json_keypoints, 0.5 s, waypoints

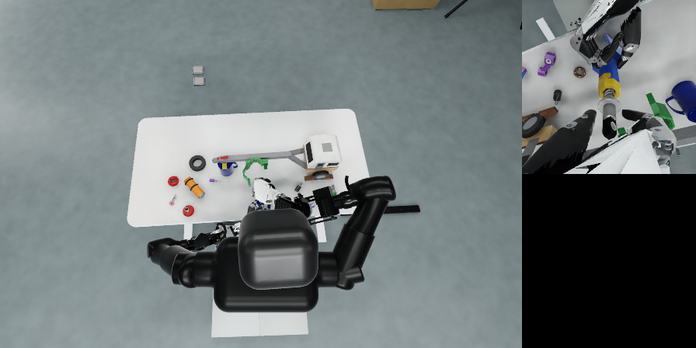R 292 1 198, 27 -6 -96, 28 96 2, 30, tips -17 118 199, -17 166 214, -29 117 165, -49 121 160, -70 124 156. L 292 3 77, 94 -24 -23, -26 -97 -3, 32, tips 20 104 206, 21 167 209, 30 114 158, 51 119 153, 72 125 149. Camera 2 26 1207, 35 -1 -94, 0 -100 1
{"right": {"points": [260.3, 7.9, 313.0, 285.1, -22.6, 196.9, 299.2, 25.3, 198.1], "thumb": [-17.1, 118.5, 199.0], "index": [-17.4, 165.9, 214.3], "middle": [-28.7, 117.2, 164.8], "ring": [-49.4, 121.1, 159.9], "little": [-69.8, 124.1, 155.5]}, "left": {"points": [178.7, 32.3, 105.3, 285.1, -21.8, 76.6, 298.4, 28.4, 78.1], "thumb": [19.5, 104.2, 206.3], "index": [21.0, 166.6, 209.2], "middle": [30.1, 114.3, 157.5], "ring": [51.0, 119.3, 153.0], "little": [71.7, 124.6, 148.8]}}

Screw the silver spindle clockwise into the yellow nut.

{"right": {"points": [260.1, -2.6, 312.9, 293.7, -26.8, 196.9, 290.8, 28.8, 197.8], "thumb": [-17.1, 119.1, 198.8]}, "left": {"points": [178.7, 32.5, 105.4, 289.1, -6.4, 77.2, 294.3, 12.9, 77.7], "thumb": [19.4, 103.9, 206.3], "index": [21.1, 165.9, 209.2], "middle": [30.1, 114.3, 157.4]}}
